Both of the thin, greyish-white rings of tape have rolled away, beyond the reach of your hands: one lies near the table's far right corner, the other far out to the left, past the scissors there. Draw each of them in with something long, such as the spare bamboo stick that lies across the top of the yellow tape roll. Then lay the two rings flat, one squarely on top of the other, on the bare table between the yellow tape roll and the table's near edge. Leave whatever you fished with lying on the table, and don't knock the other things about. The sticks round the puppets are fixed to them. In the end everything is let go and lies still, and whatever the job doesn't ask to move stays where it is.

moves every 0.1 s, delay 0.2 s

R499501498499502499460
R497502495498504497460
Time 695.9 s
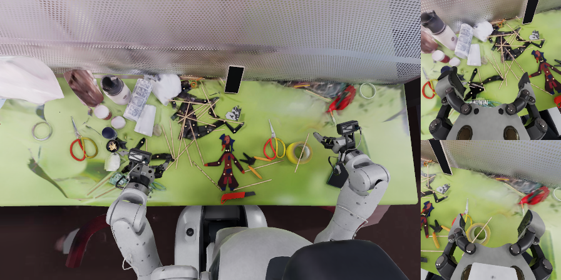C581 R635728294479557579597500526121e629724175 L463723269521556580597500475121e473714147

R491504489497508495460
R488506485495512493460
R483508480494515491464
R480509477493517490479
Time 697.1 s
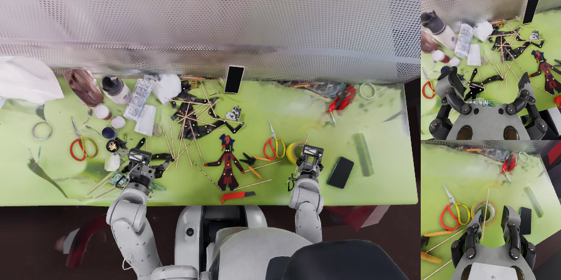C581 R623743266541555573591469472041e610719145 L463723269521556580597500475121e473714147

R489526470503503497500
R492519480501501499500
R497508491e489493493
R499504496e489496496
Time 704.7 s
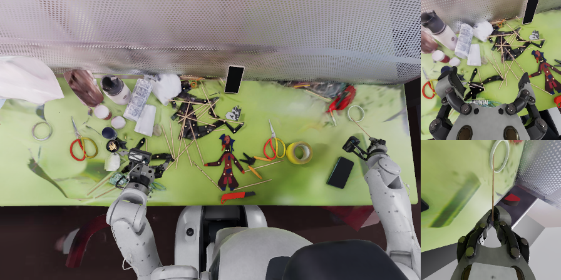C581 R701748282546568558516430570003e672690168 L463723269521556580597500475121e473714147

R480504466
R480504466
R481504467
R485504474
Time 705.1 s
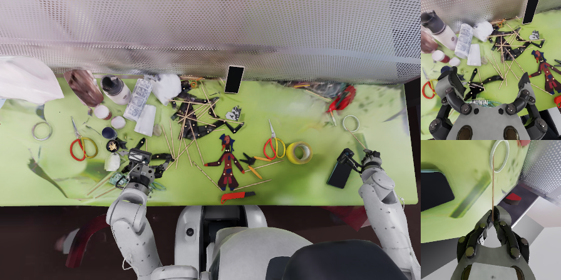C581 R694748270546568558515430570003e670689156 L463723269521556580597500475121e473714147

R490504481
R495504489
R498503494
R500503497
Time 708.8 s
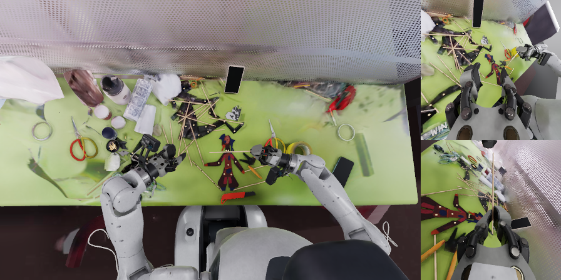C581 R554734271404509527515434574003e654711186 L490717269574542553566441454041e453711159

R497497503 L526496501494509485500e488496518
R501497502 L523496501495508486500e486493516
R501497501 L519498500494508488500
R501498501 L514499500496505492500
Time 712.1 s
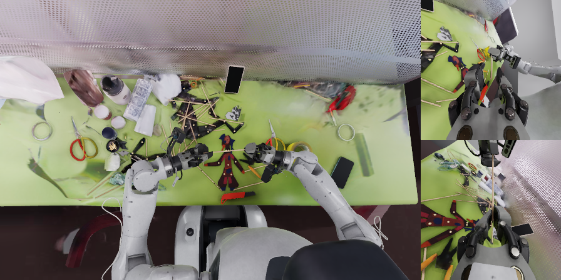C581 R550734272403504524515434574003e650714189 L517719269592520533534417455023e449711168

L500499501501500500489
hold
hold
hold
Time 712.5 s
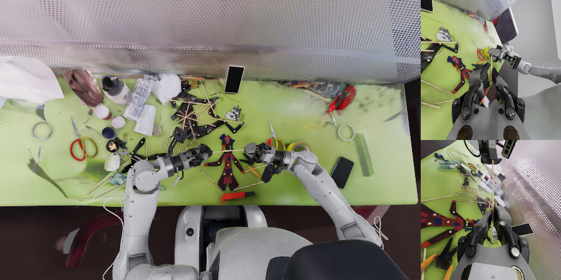C581 R550734272403504524515434574003e650714189 L518719269592520533534418455003e450711169

R500500500500500500535
R501500500500500500535
R501500500500500500525
R501500500500500500506
R507500501 L492497499
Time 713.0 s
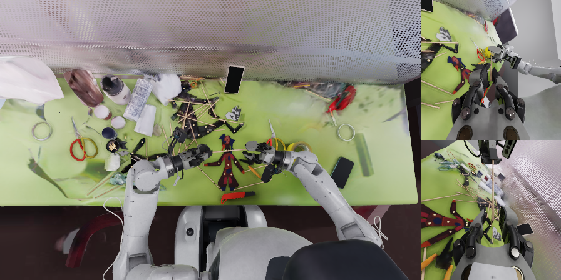C581 R550734272403504524515434574033e650714189 L518719269592520533534418455003e450711169

R514501502499501500500 L484494499500499501498
R529504505496506500500 L466493498499496504498
R539506506493509501500 L452490495498494505498
R549508507489514501540 L437491495497489508498
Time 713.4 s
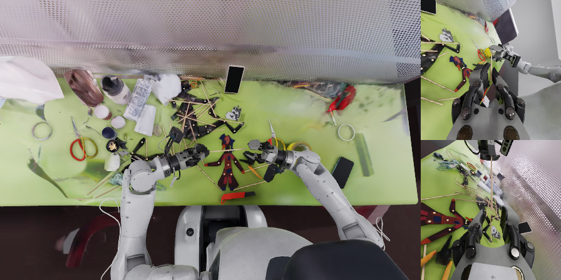C581 R554733273404504526517435574036e652713188 L513717269592521534535418455003e448709167

R554509509485518501540 L429493495496486511498
R555511508484520501540 L426493494496484513498
R554510507484521501540 L426493494496483513498
R554510507483521501528 L426494494496483513499
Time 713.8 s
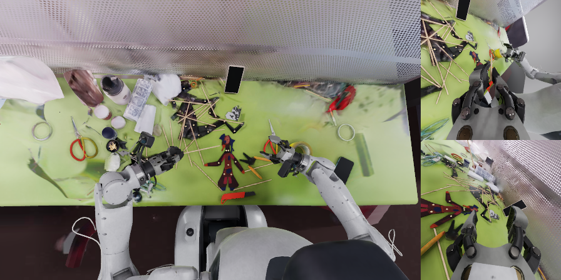C581 R573735278412507546536449578075e658709178 L487714268582533548552421466003e441702158

R554510507483520501513 L425494494495483513498
R554509508484520501500 L426493494495483513499e489479485
R554508508484521501500 L425493495496483513498e489478487
R553508508484521502500e507488485 L425493495496483513498
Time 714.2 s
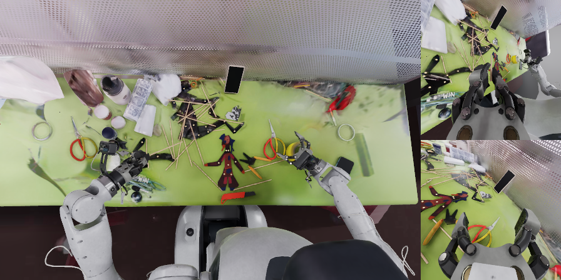C581 R596739282429520568561469573108e662703167 L456711265560550563571431487003e438695150

R553508508485521502500e505490489 L425493494496483513499
R553508508484520501500 L426494496495483513498
R553507508484520502500 L427496497495483513499
R553505510485521502500 L430503504496484512499
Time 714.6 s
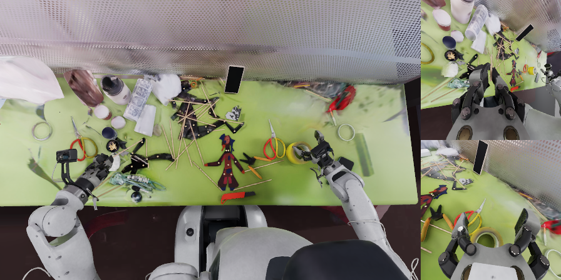C581 R618742287452536580583487555108e664700161 L425709263533563571583446510003e434688147

R553506510485521501500 L432509509496484512499e486483511
R552505511485520501500 L435518516495484512498e484484517
R554506511485521502500e499507517 L437525520495484512498
R552509512486521502500e498509522 L439528522495484512498
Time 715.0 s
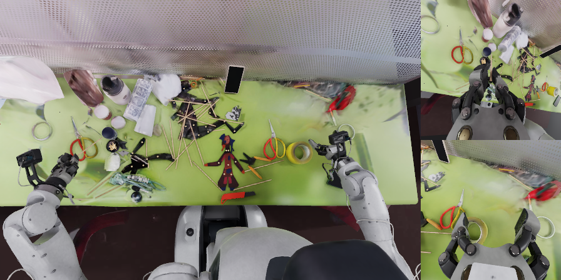C581 R640746290476555580596500528108e665699162 L394711266502570571586463534003e429682151

R550513512486521502500 L439528523495484512499
R548519511485521502500 L439528523495485512499
R548521511485521502500 L440527522495485512499
R527512508492512501500 L464515512496491507499
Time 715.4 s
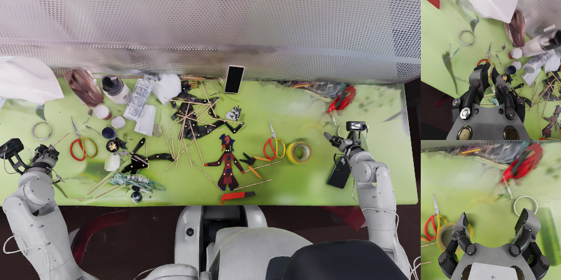C581 R662752294498572569600505497108e664702171 L367722275473572564580480557003e423676163

R527512509492512501500 L469511510497492506499
R538523507486518502500 L459516516497489508498
R541522510486519502500 L465513514497491507498
R535517511489516502500 L479506514500494504499
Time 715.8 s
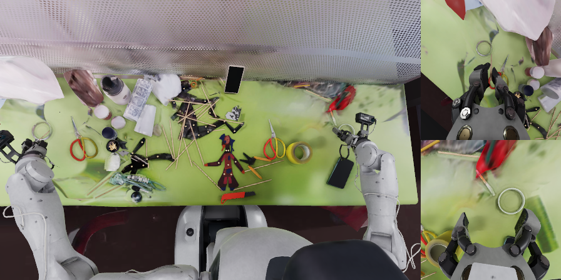C581 R677760296512584554596504473108e664702184 L349730280455571554571493570003e420672178

R524512508493511502500 L491502508501497501499
R515507505495508502500 L498501503
R506504502497504501500
R501501502
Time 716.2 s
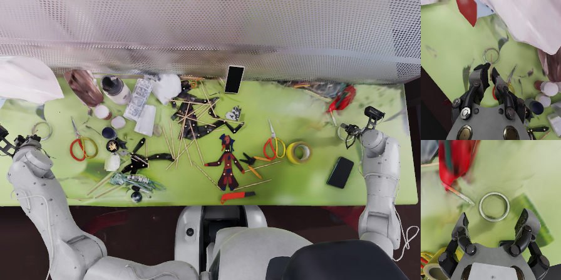C581 R690767299519591538588501453108e660702198 L341733284447569549566497575003e422676189

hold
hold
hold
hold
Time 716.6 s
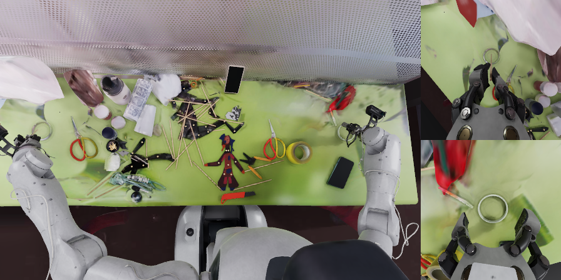C581 R691767299519591536587501451108e660701201 L341733284447569549566497575003e422676189

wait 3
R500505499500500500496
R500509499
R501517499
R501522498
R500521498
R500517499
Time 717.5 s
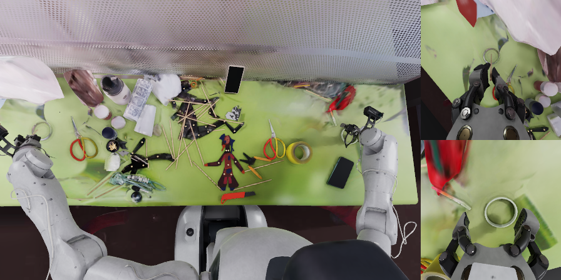C581 R691772299519591536587501451105e658702201 L341733284447569549566497575003e422676189

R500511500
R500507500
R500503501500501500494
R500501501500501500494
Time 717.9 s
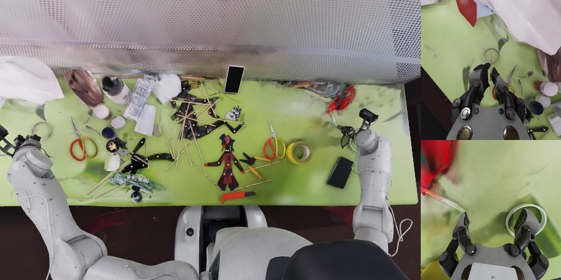C581 R691778298519591536587501451105e657704202 L341733284447569549566497575003e422676189

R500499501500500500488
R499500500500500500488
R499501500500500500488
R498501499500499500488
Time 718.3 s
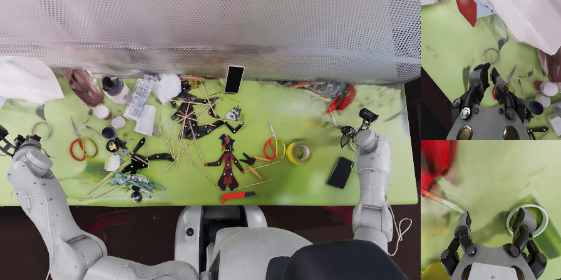C581 R692779299520591536587500450095e656704203 L341733284447569549566497575003e422676189

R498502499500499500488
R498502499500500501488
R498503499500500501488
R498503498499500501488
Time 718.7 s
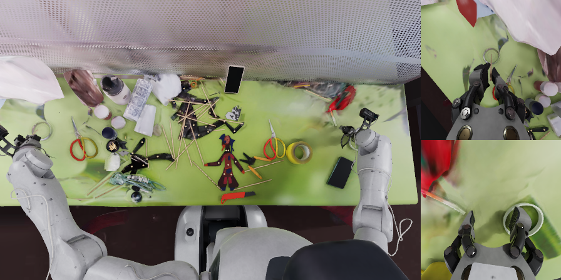C581 R692778299520591536587500451079e656704203 L341733284447569549566497575003e422676189

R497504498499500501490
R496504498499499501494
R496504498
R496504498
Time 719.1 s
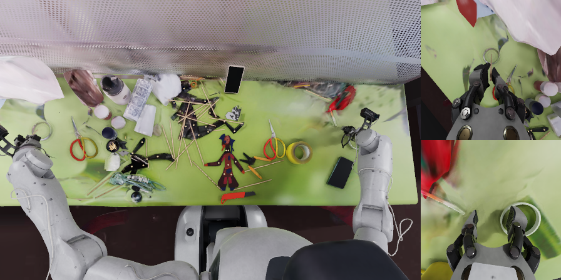C581 R692778299520591536587500450066e656704203 L341733284447569549566497575003e422676189

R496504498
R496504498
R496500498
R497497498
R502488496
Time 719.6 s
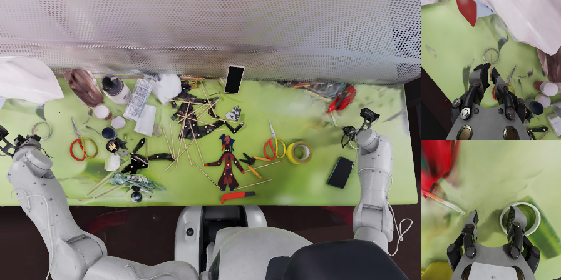C581 R692778299520591536587500451065e657703203 L341733284447569549566497575003e422676189

R507481493500501499500
R515483486501504499540
R519488480501505500540
R522495475499506500532
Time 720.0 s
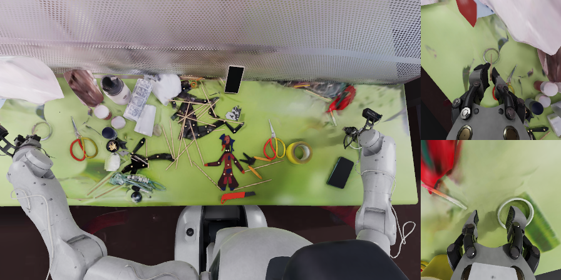C581 R692773297520591535587501450071e659703200 L341733284447569549566497575003e422676189

R522497475499506500513
R516499481500505500500
R512499487500503499500
R505499495
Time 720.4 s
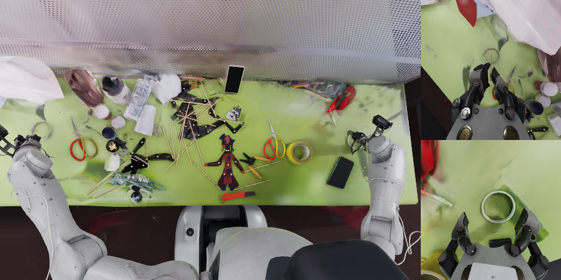C581 R700771288522592533582501443108e662702194 L341733284447569549566497575003e422676189

R503498498
R502498500
R502499500
hold
